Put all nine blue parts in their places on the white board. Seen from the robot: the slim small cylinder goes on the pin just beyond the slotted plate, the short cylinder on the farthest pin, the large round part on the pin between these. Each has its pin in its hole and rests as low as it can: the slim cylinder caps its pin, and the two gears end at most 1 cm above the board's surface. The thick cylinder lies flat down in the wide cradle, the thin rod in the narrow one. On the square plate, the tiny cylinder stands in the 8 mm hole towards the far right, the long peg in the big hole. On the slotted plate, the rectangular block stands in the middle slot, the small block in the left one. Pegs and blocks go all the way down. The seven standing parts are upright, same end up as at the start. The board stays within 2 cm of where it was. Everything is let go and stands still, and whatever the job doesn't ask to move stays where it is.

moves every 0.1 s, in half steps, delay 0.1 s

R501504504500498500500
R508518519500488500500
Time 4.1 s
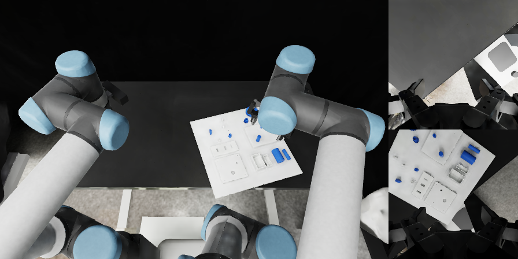C557 R558663349502600501575500434085 L432668348498600496575499434084

R517538538500476500500
R527564562498460500500
R534592581498446500500
R540618598496434501500
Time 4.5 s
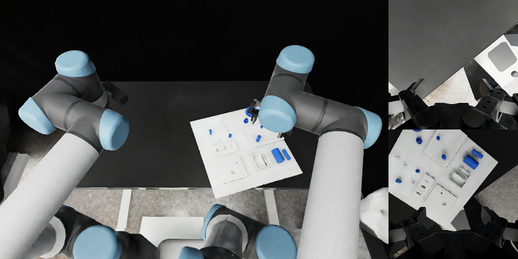C557 R561667354502600502582499443085 L432668348498600496575499434084

R546642604496422501500
R545660606496414501500
R542674602496410501500
R537680591498408502500
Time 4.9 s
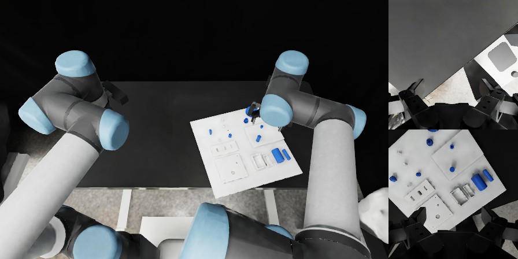C557 R566684367501600501596499472085 L432668348498600496575499434084

R533680579498412502500
R524672565498418502500
R518656551498426502500
R512632536498438502500
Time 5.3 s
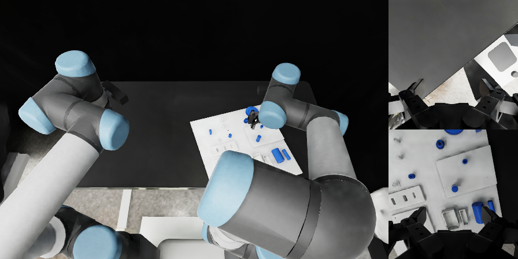C557 R570704377501600501600499508085 L432668348498600496575499434084

R507600521498454502500
R503566510498470502500
R500542504498482502500
R498524500498492502500
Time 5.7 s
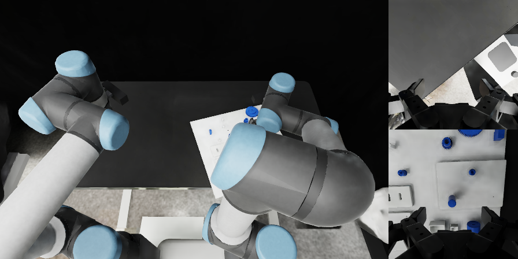C557 R572714380500600501597499525085 L432668348498600496575499434084

R498514498
R497510496
R497508496
R497506496
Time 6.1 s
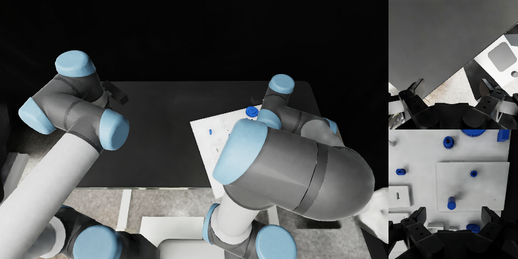C557 R572716380500600500596500527085 L432668348498600496575499434084

R499504496
hold
hold
hold
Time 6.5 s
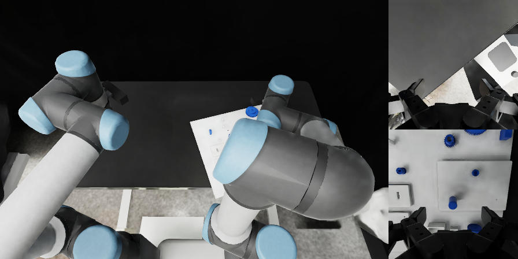C557 R571717380500600500596500527085 L432668348498600496575499434084

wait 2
R500520502
R498562502
R498582500
R498572500
R498552500
R498530500
